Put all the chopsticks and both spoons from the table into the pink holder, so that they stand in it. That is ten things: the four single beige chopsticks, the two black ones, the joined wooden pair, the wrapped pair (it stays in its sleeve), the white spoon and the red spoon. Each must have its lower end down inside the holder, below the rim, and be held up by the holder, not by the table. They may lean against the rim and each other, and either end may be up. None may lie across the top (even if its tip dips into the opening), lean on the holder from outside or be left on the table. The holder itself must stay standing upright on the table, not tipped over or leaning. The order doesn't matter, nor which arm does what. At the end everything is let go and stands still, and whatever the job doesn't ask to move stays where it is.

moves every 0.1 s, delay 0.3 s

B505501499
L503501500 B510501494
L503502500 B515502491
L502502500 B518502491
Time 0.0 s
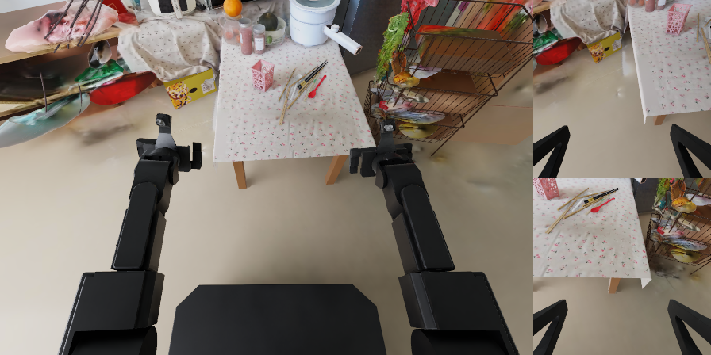C560 R568636349507556583599486501099e576610232 L435630351491551585599515502099e431610233

L503502500 B520503489
L502502500 B520503488
L502501500 B520504488
B520504488
B520504489
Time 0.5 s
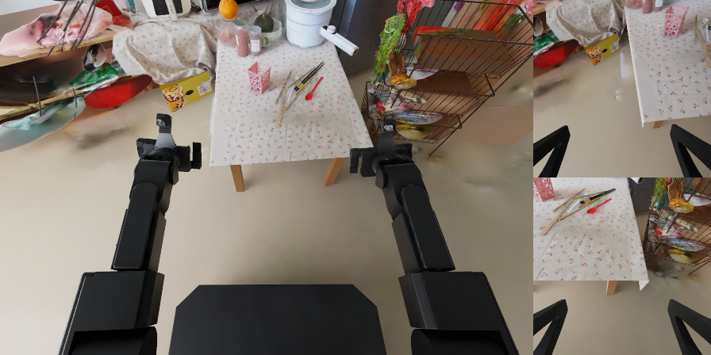C560 R572632352507556583599486501099e579607235 L439627354491551585599515501099e434607236

B520503489
B520503489
B520503488
B520503488
B520504488
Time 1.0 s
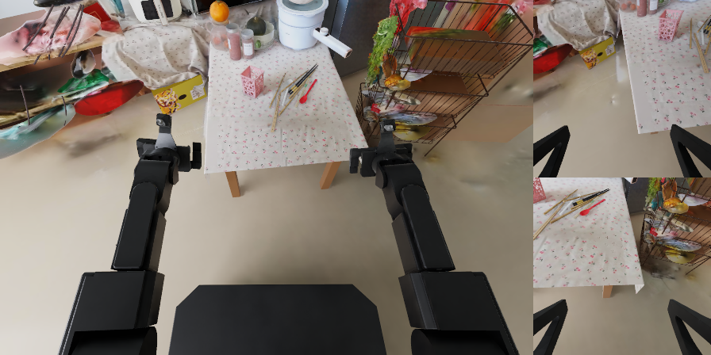C560 R570632351507556583599486501099e578606234 L437627352490551585599515502099e433606234

B520504488
B520504488
B520504489
B520503489
B520503489
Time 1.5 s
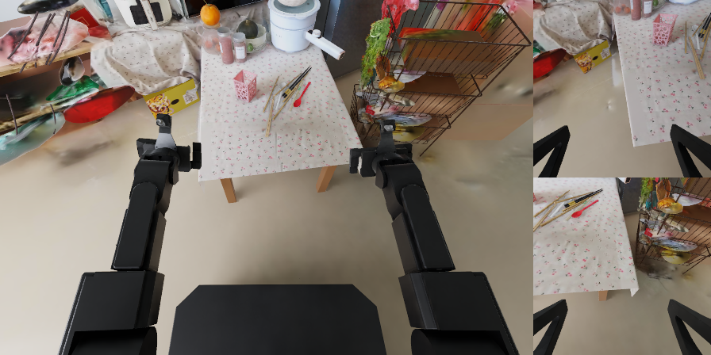C559 R569632353506556583599486502099e577606236 L436627354490551585599515502099e432606235

B520503488
B520503488
B520503488
B520504488
B520504488
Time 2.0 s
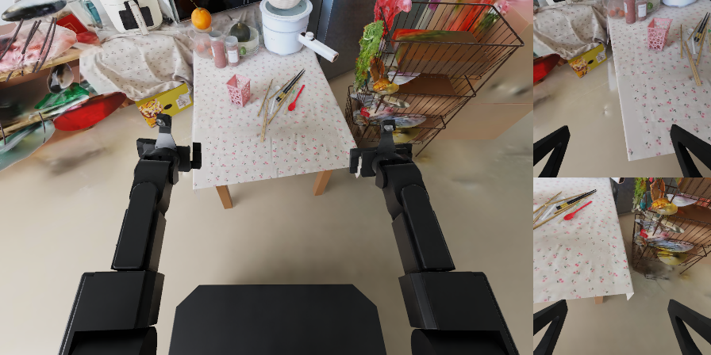C560 R575635353508556583599486500099e582610236 L442630355491551585599515501099e437610237

B520504489
B520503489
B520503489
B520503488
B520503488
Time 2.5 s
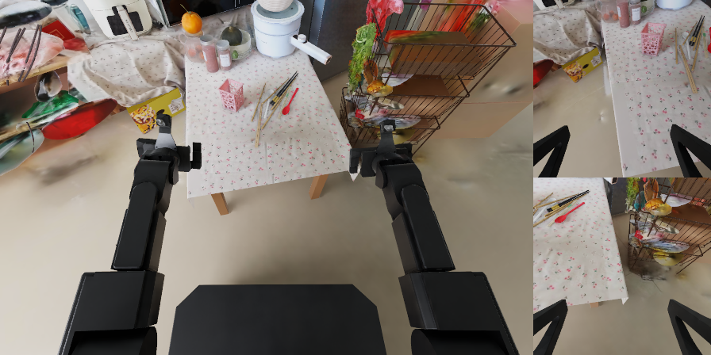C559 R571631352507556583599486502099e579605235 L438626353490551585599515502099e434605235

B520503488
B520503488
B520503488
B520502488
B520502489
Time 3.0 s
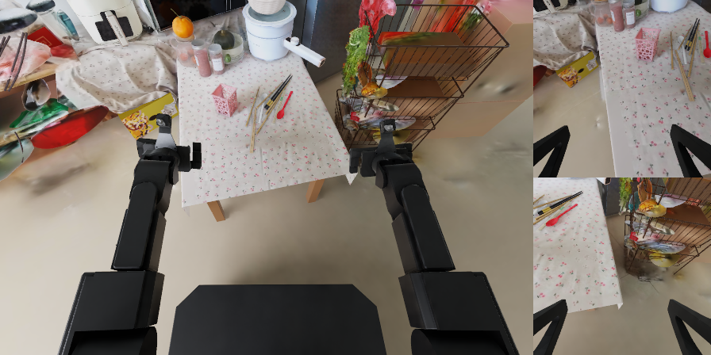C561 R572636349506556583599486502099e580611231 L439631349490551585599515502099e435611231

B520502489
B520502489
B521501488
B521501488
B521501488
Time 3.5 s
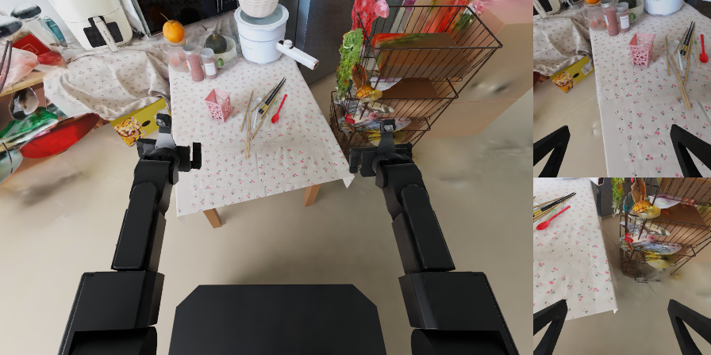C560 R572634352507556583599486502099e580608235 L439629352490551585599515502099e435608234

B521501488
B520501489
B520501489
B520501489
B520501488
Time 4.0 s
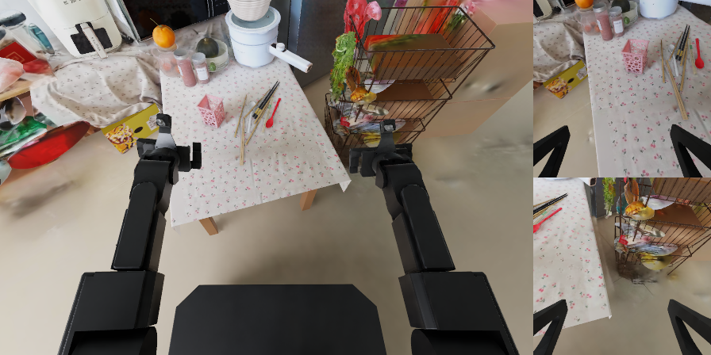C560 R570634351507556583599486501099e577608233 L437629352491551585599515501099e432608234

B520501488
B521501488
B520501489
B521501488
B521501488
